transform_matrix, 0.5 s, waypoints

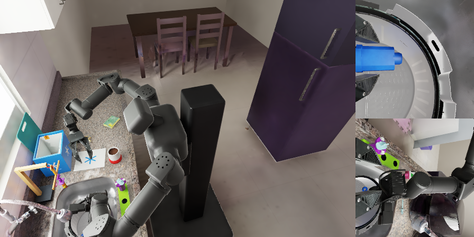R 398 -86 229, -27 86 -43, 96 29 0, 44. L 449 142 -99, 37 20 -91, 5 -98 -20, 55. Camera 96 690 1164, -19 -70 -69, -96 26 0
right matrix: -0.127 0.956 -0.266 0.398 0.407 0.295 0.865 -0.086 0.905 0.001 -0.426 0.229; gripper: 0.044
left matrix: 0.928 0.053 0.370 0.449 -0.024 -0.979 0.202 0.142 0.373 -0.196 -0.907 -0.099; gripper: 0.055

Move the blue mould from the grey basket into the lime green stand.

right matrix: -0.126 0.956 -0.266 0.398 0.406 0.295 0.865 -0.086 0.905 0.001 -0.425 0.229
left matrix: 0.930 0.058 0.363 0.455 -0.034 -0.969 0.243 0.147 0.366 -0.238 -0.900 -0.115
